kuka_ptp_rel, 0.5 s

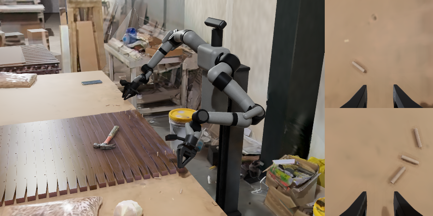R joints -40 86 -72 -88 60 2 1, 377 -527 69, 61 -16 -77, 20 -92 35, 23. L joints 31 48 29 -137 20 66 5, 374 458 71, 57 46 -68, 4 -84 -54, 23. Camera 902 1708 826, -31 -89 -34, -94 34 0

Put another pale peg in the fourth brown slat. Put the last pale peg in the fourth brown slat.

R: PTP_REL {A1 9.37, A2 0.36, A3 6.14, A4 2.65, A5 13.56, A6 -10.82, A7 -0.04}
R: GRIP(24.2)
L: PTP_REL {A1 -3.38, A2 -17.90, A3 4.26, A4 6.54, A5 -2.38, A6 -6.02, A7 0.50}
L: GRIP(24.4)
